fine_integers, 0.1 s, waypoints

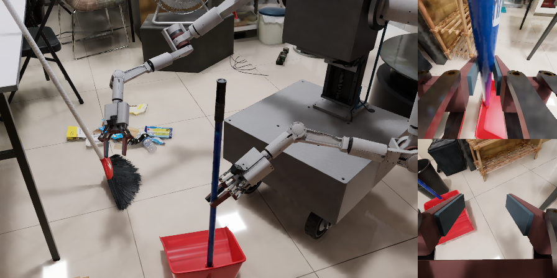R 743 -357 416, 54 62 -57, 65 -74 -19, 60. L 689 77 457, 83 -25 -50, -28 -96 1, 19. Base. Camera 1247 638 1209, -57 -59 -56, -72 70 0
74318,-35709,41577,-23092,-7405,-10833,5976,68901,7750,45703,25669,-3585,14851,1902,0,0,0

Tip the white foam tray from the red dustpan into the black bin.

74345,-35679,41633,-23181,-7318,-10799,6034,65784,4258,42045,25474,-4439,14576,0,34,-25,-4
